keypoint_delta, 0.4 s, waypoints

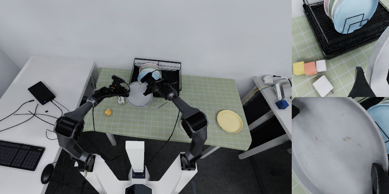R 39 822 611, -29 80 53, 70 -20 68, 6. L -115 838 598, 48 66 58, 82 -9 -57, 34. Camera 1073, 2 84 54, 100 -2 0

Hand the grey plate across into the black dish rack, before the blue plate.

R499497500503498505495501497 L477480480505500496499500503
